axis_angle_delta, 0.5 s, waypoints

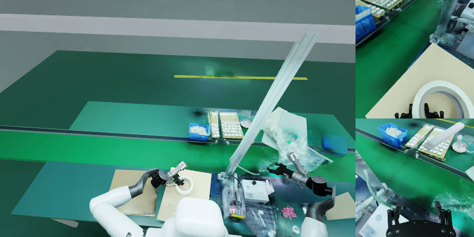R 459 -532 279, 68 40 -61, 50 -86 -1, 71. L 398 66 122, 37 -53 -77, -82 -58 1, 26. Camera -56 70 1248, 68 4 -73, 7 -100 1

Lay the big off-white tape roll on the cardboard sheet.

left position: -4.8 -1.5 0.0; rotation: -0.01 -0.03 -1.00 8.2; gripper: 0.0
